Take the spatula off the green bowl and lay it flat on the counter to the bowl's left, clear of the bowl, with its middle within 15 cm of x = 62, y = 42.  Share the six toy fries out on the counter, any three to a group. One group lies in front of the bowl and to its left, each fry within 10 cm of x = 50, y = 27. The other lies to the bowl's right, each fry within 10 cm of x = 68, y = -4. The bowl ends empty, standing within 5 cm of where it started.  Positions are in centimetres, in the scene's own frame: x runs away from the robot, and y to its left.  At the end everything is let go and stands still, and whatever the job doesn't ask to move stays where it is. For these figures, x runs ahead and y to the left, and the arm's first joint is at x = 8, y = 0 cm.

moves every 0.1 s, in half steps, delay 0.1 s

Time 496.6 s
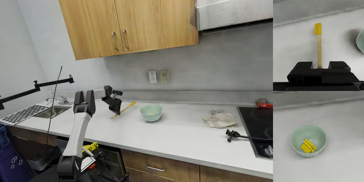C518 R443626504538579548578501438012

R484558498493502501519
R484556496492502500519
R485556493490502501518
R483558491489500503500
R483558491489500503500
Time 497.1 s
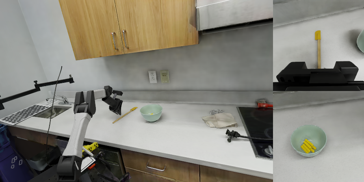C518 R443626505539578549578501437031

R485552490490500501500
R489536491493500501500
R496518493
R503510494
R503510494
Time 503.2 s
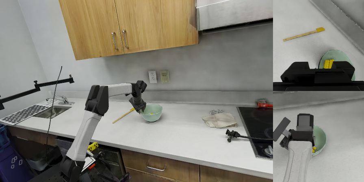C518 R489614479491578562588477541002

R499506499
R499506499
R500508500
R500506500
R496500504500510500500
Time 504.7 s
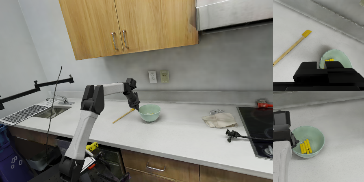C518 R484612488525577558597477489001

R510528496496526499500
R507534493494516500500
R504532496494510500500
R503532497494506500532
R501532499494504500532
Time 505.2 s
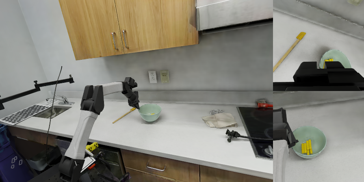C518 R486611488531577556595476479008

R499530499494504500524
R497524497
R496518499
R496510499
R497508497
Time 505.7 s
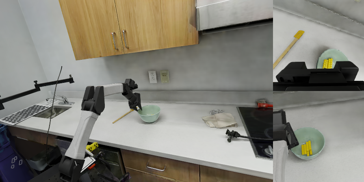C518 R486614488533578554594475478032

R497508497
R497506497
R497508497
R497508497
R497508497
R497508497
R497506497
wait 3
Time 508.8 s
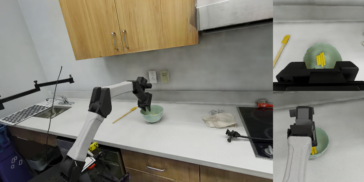C518 R500614478530581550589495455032

R507464513510500496500
R506466511509500497500
R506468511509500497500
R504476507506500497500
R501494499
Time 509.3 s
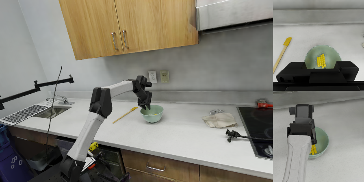C518 R501610480531579553589495454032

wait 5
R517498492501500499500
R533500485
R527500488
R526500489
R518500493
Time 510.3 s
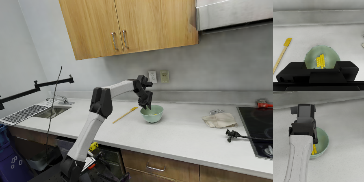C518 R503610479531578554589496454032

R511500500
R510500502
R511500500
R510502499
R509508497
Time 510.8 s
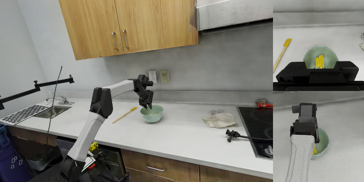C518 R504608479532578555589495455032

R506510497
R504510499
R501512499
R499512499
R499508499
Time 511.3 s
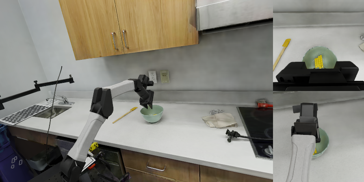C518 R505609479532577555589495455032

R499504499
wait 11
R513520504501500493500
R525538509500500486500
R530558510496500487505
R528562509493500490505
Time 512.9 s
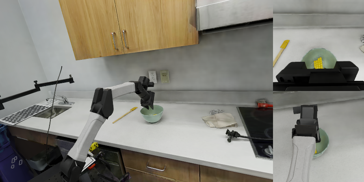C518 R507612482534575557589493455033

R527560510493500493500
R521548510494500494500
R520524514499500493500
R520502517503500492500
R520490517506500492500
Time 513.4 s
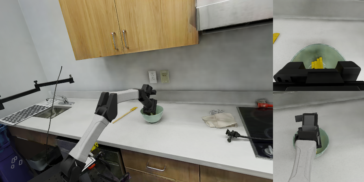C518 R509627483533578553590491457037

R517486514506500492500
R511490511503500494500
R508496509
R507500507501498496500
R504504507501498499500
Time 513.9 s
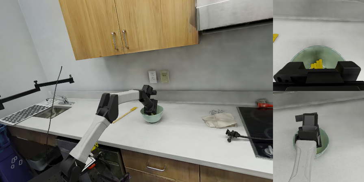C518 R510628484534578553590491457037

R503506506
R504500507
R506496506
R506496506
R506496506
R506496506
R506496506
R504496504
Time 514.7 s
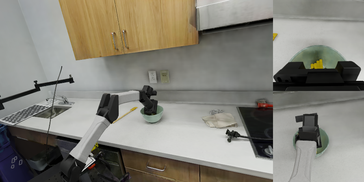C518 R510629484534577553590491457037

R503498503
hold
hold
hold
R500498500500500500464
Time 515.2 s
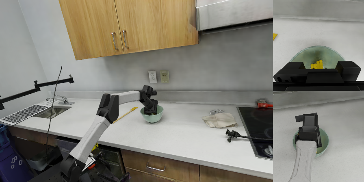C518 R510629484534577554590490457037

R500498500500500500464
R500496500500500500479
R500496500500500500483
R500498500500500500483
R499498499500500500483
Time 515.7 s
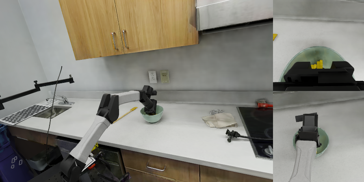C518 R510629485534577554590490457018

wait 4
R501458501504500496490
R504416507511500492490
R506366509519500485490
R508314511527500479490
R523280495531504475490
R534274475533510473490
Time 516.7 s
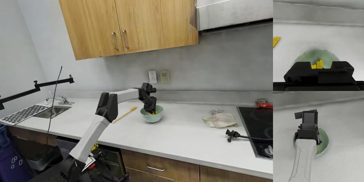C518 R511616486538572559589489456018

R566338438524522482490
R590410406514532492490
R600482382504540501490
R599518375499544507490
R585520378499544507490
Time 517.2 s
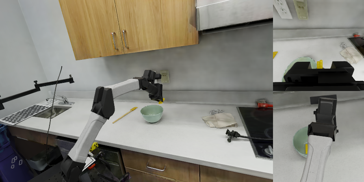C518 R528598472552562559580487442018

R577504385503542503490
R562518392501538504490
R552526393500538506490
R536538406499534507490
R526550415497530508490
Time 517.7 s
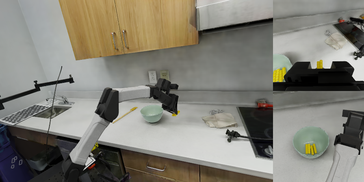C518 R544611449561568541564489424018

R512562429496526510490
R505570439496522513490
R499574450496518513490
R496576459493516513490
R490574467493512513490
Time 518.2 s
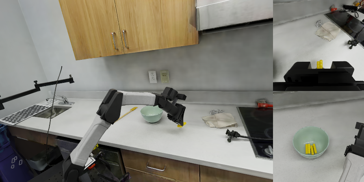C518 R547622437562572531554490417018

R488572476493510513490
R486558483494508511490
R490542487496506507490
R492530489497506506516
R492526489499506504516
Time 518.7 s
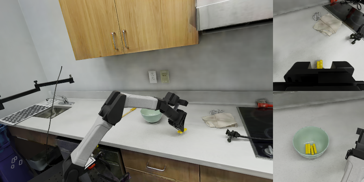C518 R547629434560575528553490416018

R492526489497506506515
R492526489497506506500
R492522489497506506500
R492522489497504506500
R493518493
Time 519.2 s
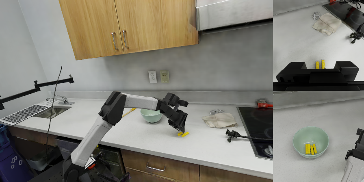C518 R546631434559576527551490415032

R496512496
R497506497
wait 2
R503464503503500494500
R508426506507500487500
R507376513513498482500
R507326521517496475500
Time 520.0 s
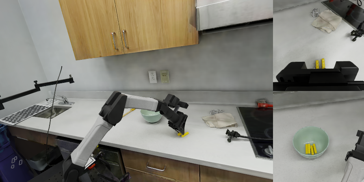C518 R546632433559577525551490414032

R494290548520488472505
R478270575524480471505
R451304610523470478510
R421342642519460485507
R395382656516452493512
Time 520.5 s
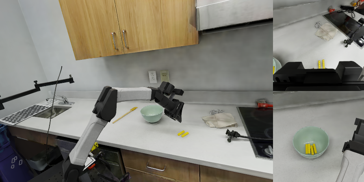C518 R541611439561573531554490417042

R384402653514450497507
R383412637513450499512
R383418629511452500507
R387444616507454501511
R393472614506456506505
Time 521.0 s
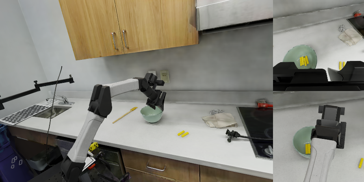C518 R517603463545576547576496435061

R421526588498466510500
R450564569494474511500
R476546544499482507500
R490508530504488501500
R497464525511490494500
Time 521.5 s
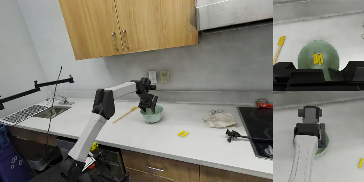C518 R504615475529584546585500447065

R498446527514490492500
R498446527514490492500
R500446525514492492500
R500450523511492492500
R500458514509496494500
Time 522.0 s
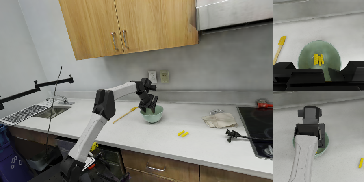C518 R504614476528583549586501449065

R499470507504498496500
R496482501
R496488499
R496488501
R497490503
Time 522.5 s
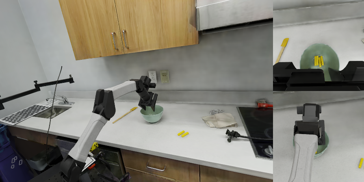C518 R504611477529581551587500450065

R497492503
R499492501
R500496500
R501496499
R501496499
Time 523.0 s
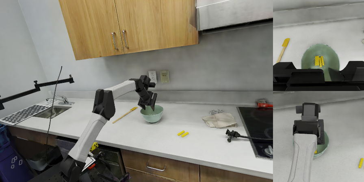C518 R504610478529581551587500450065

hold
hold
hold
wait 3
R513516519506498497500
R525530537511498494500
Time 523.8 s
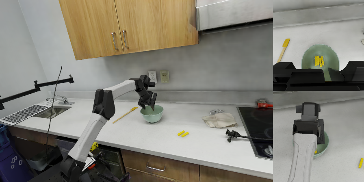C518 R504610478530580552587500450065

R527562538509498497500
R520594528
R513618519493498507500
R507632513489498511500
R501628504487498513500
